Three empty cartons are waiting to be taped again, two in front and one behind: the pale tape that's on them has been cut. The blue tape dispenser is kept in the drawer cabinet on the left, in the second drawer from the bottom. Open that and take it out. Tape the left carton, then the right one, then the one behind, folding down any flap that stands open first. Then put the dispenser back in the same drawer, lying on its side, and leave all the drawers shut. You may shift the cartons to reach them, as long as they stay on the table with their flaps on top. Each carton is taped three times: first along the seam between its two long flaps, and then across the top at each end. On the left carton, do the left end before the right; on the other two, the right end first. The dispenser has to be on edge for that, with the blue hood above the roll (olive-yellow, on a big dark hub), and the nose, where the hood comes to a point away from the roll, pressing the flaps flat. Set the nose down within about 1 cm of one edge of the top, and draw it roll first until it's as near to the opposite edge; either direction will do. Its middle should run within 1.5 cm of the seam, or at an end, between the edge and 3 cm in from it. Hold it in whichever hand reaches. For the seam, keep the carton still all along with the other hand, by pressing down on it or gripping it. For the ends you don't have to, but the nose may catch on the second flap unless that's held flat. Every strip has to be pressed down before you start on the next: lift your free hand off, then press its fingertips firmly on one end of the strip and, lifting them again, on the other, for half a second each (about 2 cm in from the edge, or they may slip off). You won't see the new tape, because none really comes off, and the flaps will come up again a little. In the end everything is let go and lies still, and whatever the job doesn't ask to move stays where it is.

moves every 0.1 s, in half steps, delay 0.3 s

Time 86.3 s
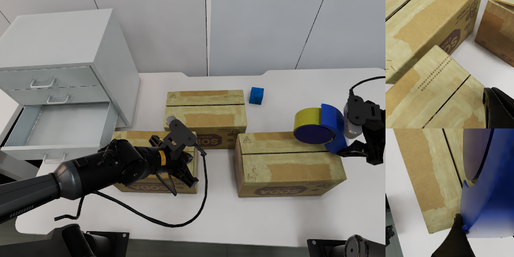C558 R588629314468594512531499595058 L490633305544582535563500422000

L496522494
L496518494
L496516494
L496514494
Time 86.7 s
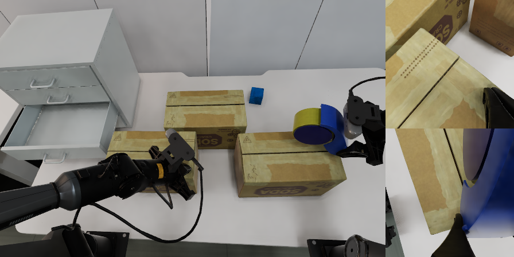C558 R587629314467594511531499595058 L489637303545583535562500421000

L496512494
L496512494
L502492498500500500500
L508470502502502498500
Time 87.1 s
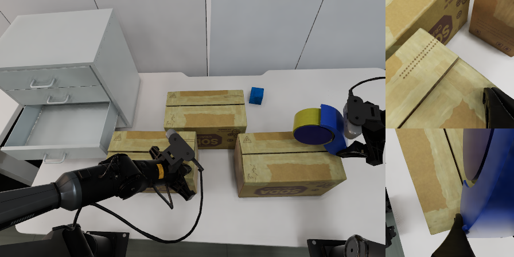C558 R587629314467594511531500595058 L489637303545582535562500421000

L534454498509512490500
L562440499519520481500
L596454493535528470500
L620466490546532462500
L633478483554530461500
L631482481560524469500
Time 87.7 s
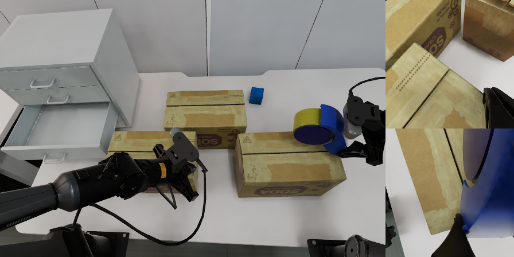C558 R587629314467594511531500595058 L497632302554576536554502416000

L620488488563510483500
L610492490564500493500
L580492496552494497500
L552492499538492500500
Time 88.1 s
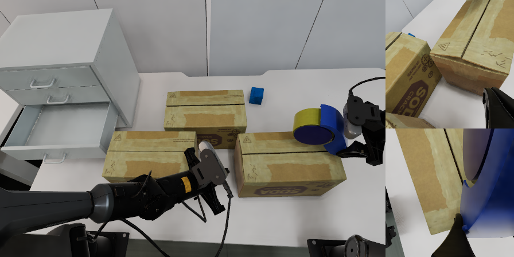C558 R587629314467594511531500595058 L519632298572554544540520410000

L526490503520494499500
L512488505510496497500
L506488506506498496500
L506488504504498496500
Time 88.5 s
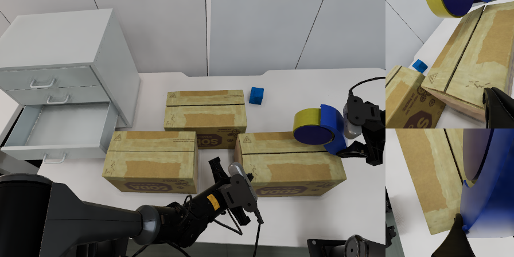C558 R587629314467594511531500595058 L529633296571543556541540418000

L506490504
L506490502
L506492502
L504494502
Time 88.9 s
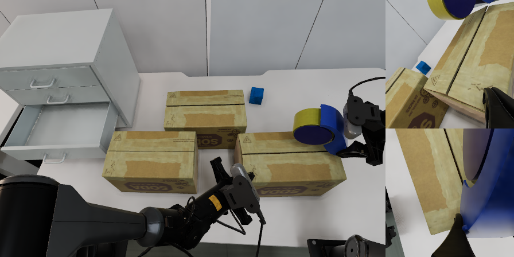C558 R587629314467594511531500595058 L529632297570542557541541419000

hold
hold
hold
hold
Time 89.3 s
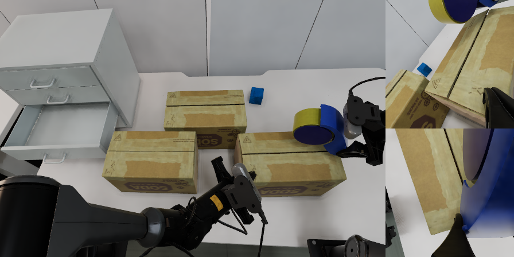C558 R587629314467594511531500595058 L530631297571541558542542419000

R500506500 L500506500
R498512500 L498514500
R498522500500498500490 L498526498
R500530502 L496534496498500502500
R502530506 L494534494
R502526508 L492532494496502506500
R502518508 L492524494496502504500
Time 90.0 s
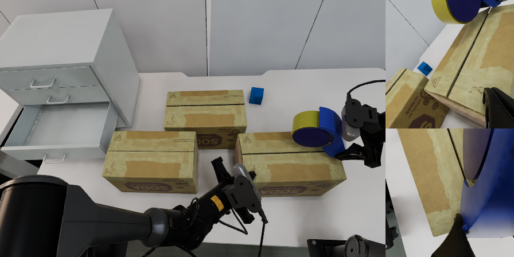C558 R587632313466594509531502595058 L530634298570541559543542420000

R500510506 L494516494
R490506507 L494512494
R480504505502498500490 L494512494
R464504504502496500490 L494512494
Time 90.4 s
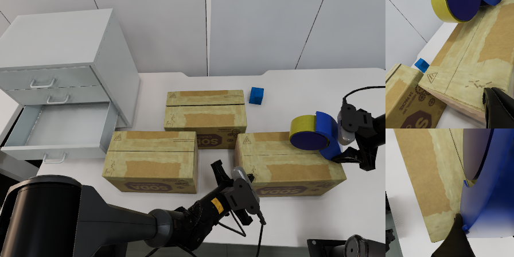C558 R587635313466594509531502595058 L530637297570542558543541419000

R452504502 L494512494
R446504501500496502490 L494512494
R446504499 L494512496
R446502499502496502490 L494510496
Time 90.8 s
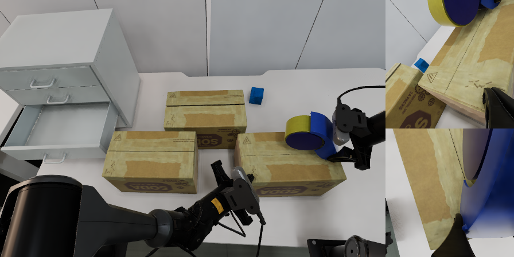C558 R582635314466594509528501596058 L530637297570542558543541420000

R444504497 L496510496
R444504499502496502490 L496510498
R446504499 L496510498
R446502501502496500490 L496510498
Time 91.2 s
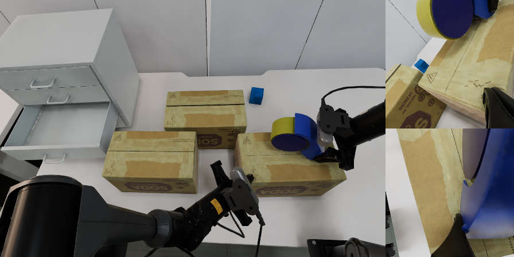C558 R574635314465593509526501597058 L530637297570541558543541419000

R446502501 L496508498
R446502501500498502490 L496508498
R448502501502498502490 L496508498
R448502503502498502490 L496508498
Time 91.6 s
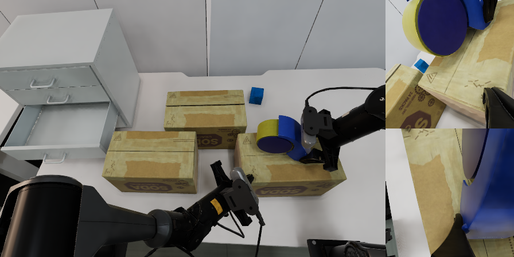C558 R565635313464593508523501597058 L530637297570541558542541419000

R446502505502498500490 L498506498
R446502505502498500490 L498504500
R446502505502498502490
R446502507502496502490 L498504498
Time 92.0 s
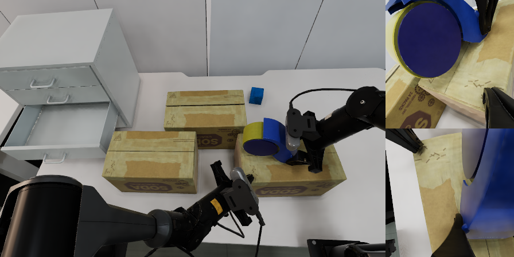C558 R555635312463593506520502598058 L530637297570541558542541419000

R446502507
R444502507502496502490
R444502509
R444502507502496502490
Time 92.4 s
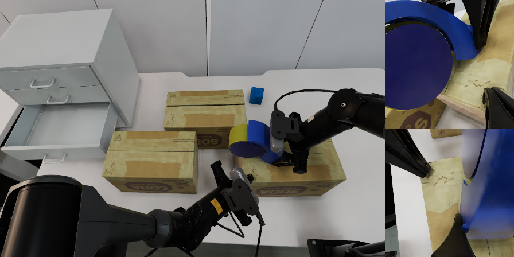C558 R546635312462592505517502599058 L530637297570541558542541419000

R444502507
R444500507504498502490
R444502509504498502490
R444502509504496502490
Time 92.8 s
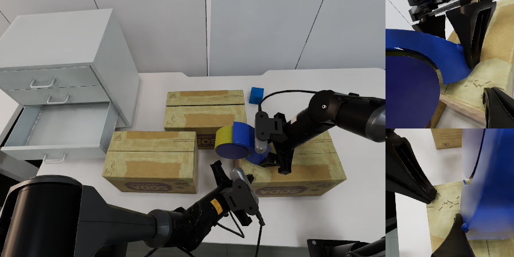C558 R538635312461592504514502599058 L530637297570541558542541419000

R446502509
R450500509504498500490
R456500510504498500490
R466500510
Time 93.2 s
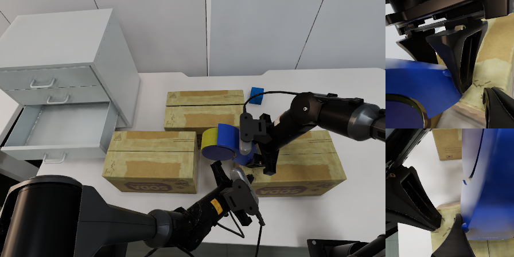C558 R528635312460592503511502599058 L530637297570541558542541419000

R477500511
R489496513
R495490512
R497476512506498500490 L502492502
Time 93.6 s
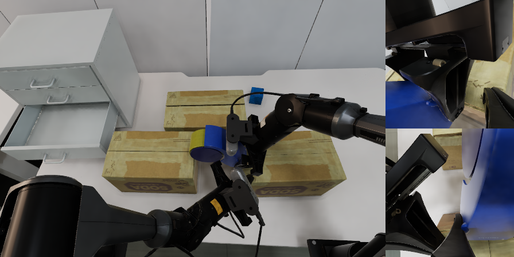C558 R522636311460592501510503599058 L530637297570541558542541419000

R497464512506498502490 L502480502
R499462512506498502490 L502474502502500500500
R501468510506498500490 L502470506
R501474512508500500490 L504464508502498492500
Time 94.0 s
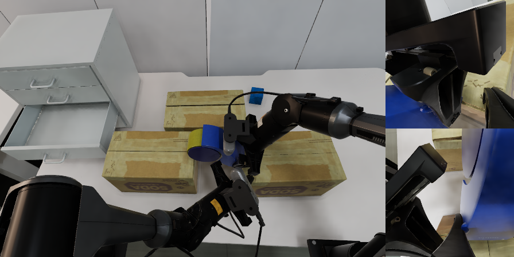C558 R521635312460592502511503599058 L530637297570542558542542419000

R501478512508500502490 L508458510503496490500
R501478512508500502490 L508452510505496488500
R499478512508500502490 L511452511505496488500
R499478512508500502490 L513450511505496486500
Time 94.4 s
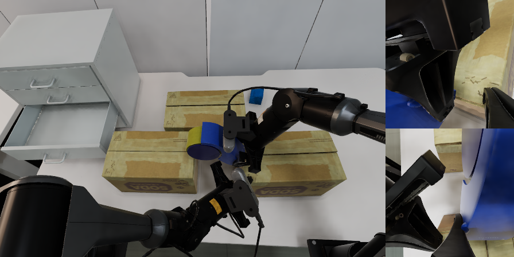C558 R521632311461592501511504599058 L529637295569546556539542418000

R499480514508500502490 L513448513507496486500
R499482514508500502490 L515448513507496484500
R501484514508500502490 L515448513507496484500
R501484512508500502490 L515448515507496484500
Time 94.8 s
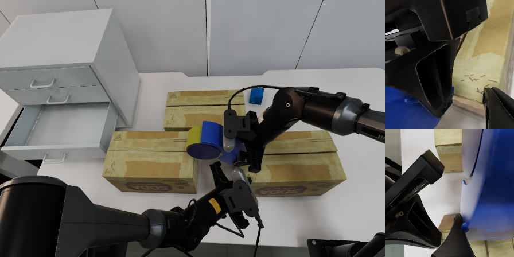C558 R521632311460592501511504599058 L528637295568547555538542417000

R501486510508498500490 L515448515507496484500
R498492506 L515448515507496484500
R500496504 L515452513507496486500
L511462511507496488500
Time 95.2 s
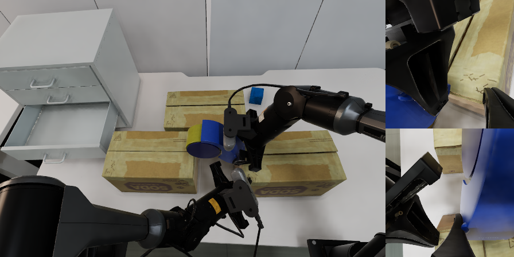C558 R521630312460592503510502599058 L528636295569548555538542417000

L507474510506496492500
L502486508504498494500
L502494504
hold
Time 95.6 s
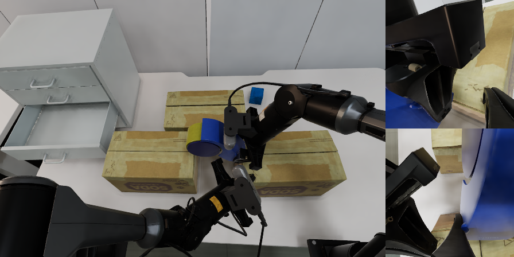C558 R521630313461592503510500600058 L530632296570543556540541418000

hold
hold
hold
R516490501498510502490
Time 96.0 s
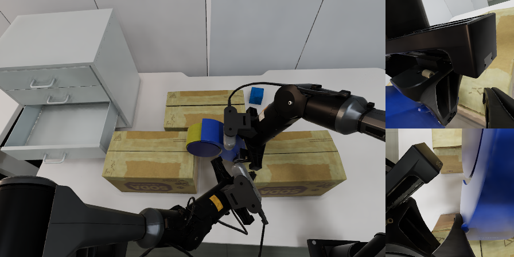C558 R521630313461592503510500600058 L530630297571541558542541419000

R532480502496518502490
R578470504490540503490 L500502502
R616468504486556503490 L500500502498500500500
R646486503482568499490 L507498514484506497500
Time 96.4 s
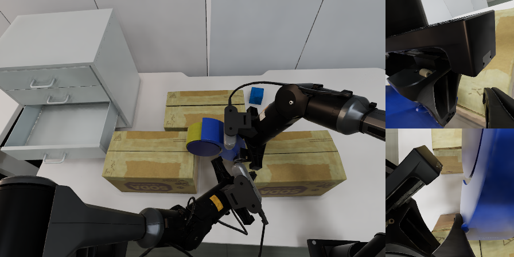C558 R522628313460592505511500599058 L530630297571541558542541419000

R660504500480572497490 L513494521472510493500
R666520496480572495490 L516494537454510498500
R668526493482572495490 L514496545442510507500
R668522489486572495490 L509500550439502521500
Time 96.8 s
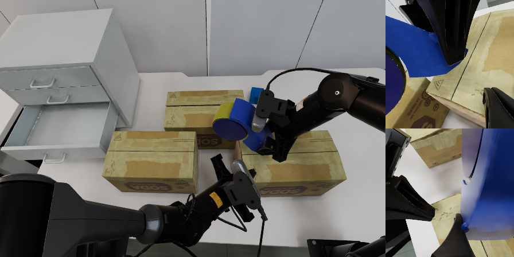C558 R544622315462592512546507588058 L531630300572542554542535416000

R668516487488574495490 L500504548440496535500
R665514484492576494490 L496514536448490541500
R663514480494578494490 L489528527454484544500
R651536472494578494490 L485554515468486538500
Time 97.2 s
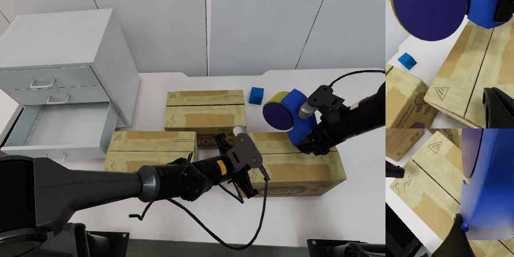C558 R573625315472594520579511560058 L534627309570560538540510409000

R639554469496578496490 L486566505479488527500
R603562473498562496490 L486566497487494519500
R575560478498548496490 L486558493491496514500
R541542488498528498490 L487544489493500512500
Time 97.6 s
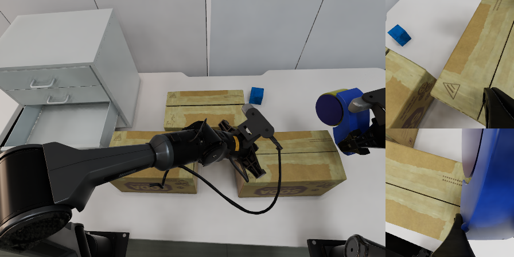C558 R598628311486595527598509519058 L533631313555578529547500412000

R522526493500514500490 L485538489495500510500
R510516497500506500490 L487530489495502510500
R506514498 L489526489494502508500
R504512500 L492522490496502508500
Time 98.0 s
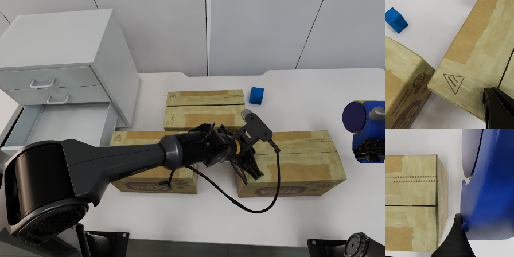C558 R607634309492596528600508500058 L532636314552581529548500412000

R504512500 L492522490496502508500
R502508500 L494506492496500506500
R500504500 L496490494498500504500
L518464497500502498500
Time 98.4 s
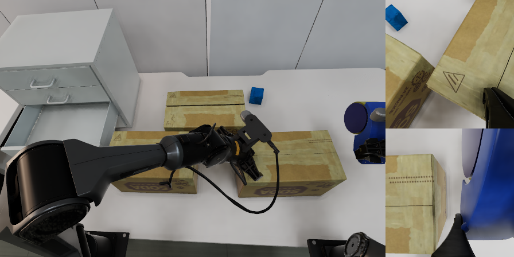C558 R607635309493596528600508498058 L532637313551581528548500412000

L540438500504504494500
L588436500505510486500
L622450496507512484500
L648476492507516484500
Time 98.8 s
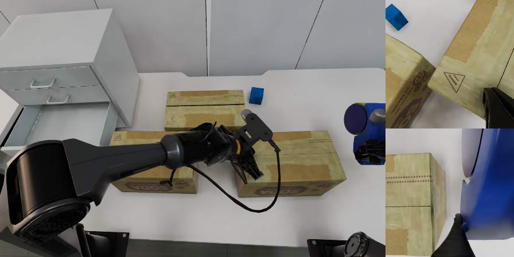C558 R608635309493596528600508498058 L533635314551581528548500413000

L658492488505516484500
L660498488507516482500
L659498486509514480500
L637512485509512480500
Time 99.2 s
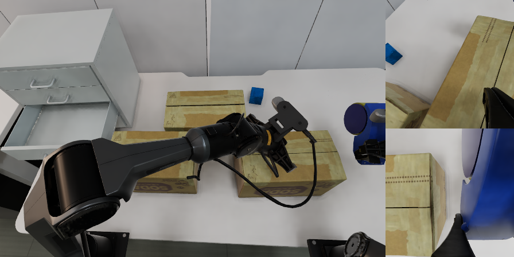C558 R608636309493596528600508498058 L557627315563573529542500409000

L615526486507510484500
L570542488503508490500
L538548494502504494500
L514542493502502500500
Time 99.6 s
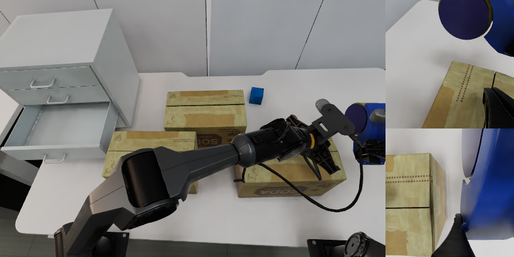C558 R608636309493596528600508498058 L581630314572564527535500406000

L506536494500502502500
L502526492
L499524490498502504500
L499524490
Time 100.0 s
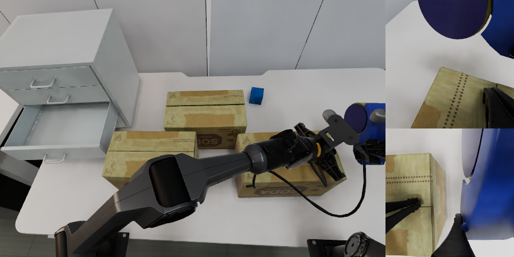C558 R608636309493596528600508498058 L585637314573563527534500406000

L499524490
L499522490
L499518490
L500494492500502502500
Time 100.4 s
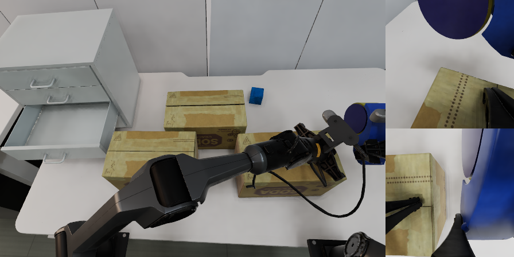C558 R608636309493596528600508498058 L585637314573562527534500406000

L500470494
R498498498 L472452503498498506500
R496496498 L447434513497494512500
R475476485508502496490 L401452517491490522500
R453456472514502491490 L363482523486486533500
R418454456523502489490 L361510515484488533500
R395464443528500491490 L374520504485490529500
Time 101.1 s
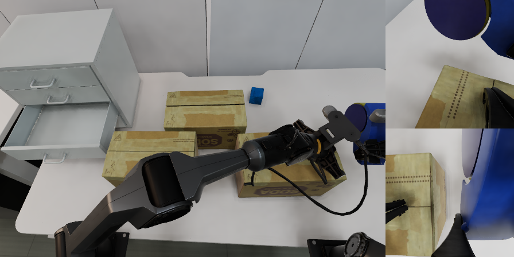C558 R607635308493595529600508498058 L579630315569567527536500407000

R407488447524498495490 L420514496491494518500
R432504459520498497490 L458502492495498510500
R467504482514498495490 L484494493
R490500495508500496490 L492492494
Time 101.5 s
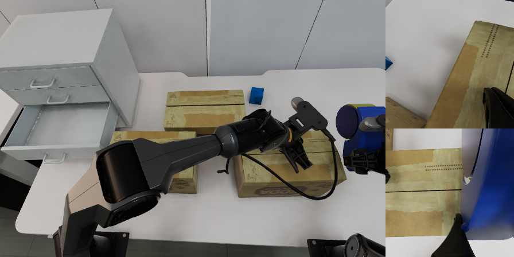C558 R593629301497591541600504498058 L560632317556579526542500409000

R504494504506500496490 L494492494
R506492506506500496490 L494494494
R506494506504500496490 L496494496
R506494504 L498496496
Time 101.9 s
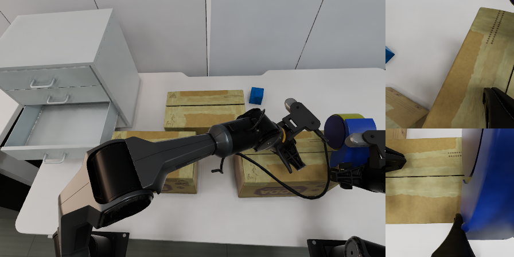C558 R586630297497589546600504499058 L556633317554581525543500410000

R504496504
R502496502
R502496502
hold
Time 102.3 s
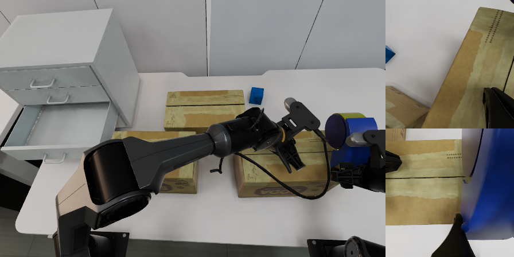C558 R586630297498588547600503499058 L556632317553581525543500410000

hold
hold
R500504502 L500506500
R502508502 L500514500
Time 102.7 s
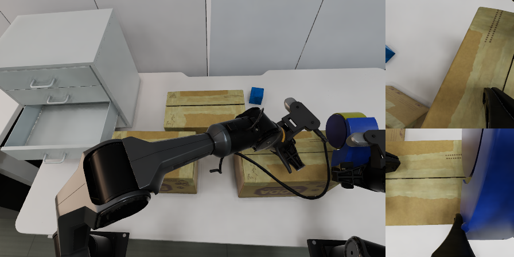C558 R587630297498588547600502499058 L556632317553581525543500410000

R502520502 L500524500
R500532500500500500490 L502532500500500500500
R498534498 L502534502500500500500
R498532498 L502536502500500502500
R496524500 L502532502
R496516500 L502526500500500502500
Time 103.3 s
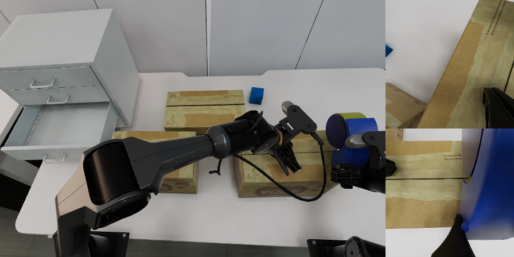C558 R587631298500587549600500499058 L555635316552582524543500410000

R497510510 L502520502
R497508520 L502518504
R496506534 L502516504
R496502548 L502516504
